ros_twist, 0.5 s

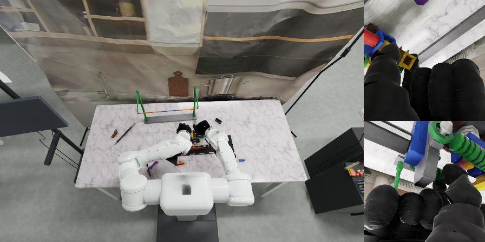R 472 -79 165, -4 52 -85, -99 -12 -3, 11, tips 9 -152 192, -4 -158 183, -12 -132 120, 20 -127 119, 24 -145 107. L 439 -8 184, 3 -19 -98, 99 15 0, 16, tips -7 144 206, -4 163 190, -15 134 118, 3 130 110, 11 131 104. Camera -185 2 1382, 52 1 -85, -2 -100 -2

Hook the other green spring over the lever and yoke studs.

right_twist: {linear: {x: 0.000, y: 0.001, z: -0.002}, angular: {x: -0.01, y: 0.01, z: -0.02}}
right_gripper: {position: 0.022}
right_thumb: {thumb_x: -0.006, thumb_y: 0.007, thumb_z: 0.005}
right_index: {index_x: -0.002, index_y: -0.006, index_z: 0.004}
right_middle: {middle_x: 0.000, middle_y: 0.000, middle_z: 0.000}
right_ring: {ring_x: 0.000, ring_y: 0.000, ring_z: 0.000}
right_little: {little_x: 0.000, little_y: 0.000, little_z: 0.000}
left_twist: {linear: {x: 0.000, y: 0.000, z: 0.000}, angular: {x: 0.00, y: 0.00, z: 0.00}}
left_gripper: {position: 0.010}
left_thumb: {thumb_x: 0.000, thumb_y: 0.000, thumb_z: 0.000}
left_index: {index_x: 0.000, index_y: 0.000, index_z: 0.000}
left_middle: {middle_x: 0.000, middle_y: 0.000, middle_z: 0.000}
left_ring: {ring_x: 0.000, ring_y: 0.000, ring_z: 0.000}
left_little: {little_x: 0.000, little_y: 0.000, little_z: 0.000}
